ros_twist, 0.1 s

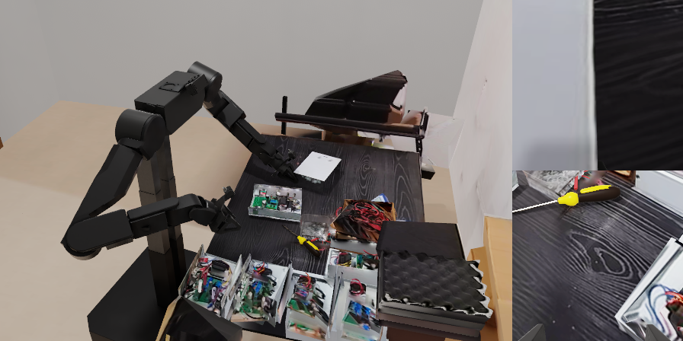R 417 -184 238, 55 56 -62, 71 -70 0, 49. L 439 388 34, 82 -10 -57, -11 -99 2, 2. Base. Camera 933 -1241 1244, -32 76 -56, 92 38 0

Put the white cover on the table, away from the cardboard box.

right_twist: {linear: {x: 0.000, y: 0.000, z: 0.000}, angular: {x: 0.00, y: 0.00, z: 0.00}}
right_gripper: {position: 0.050}
left_twist: {linear: {x: 0.002, y: -0.005, z: -0.030}, angular: {x: 0.00, y: 0.00, z: 0.00}}
left_gripper: {position: 0.000}
cmd_vel: {linear: {x: 0.000, y: 0.000}, angular: {z: 0.00}}
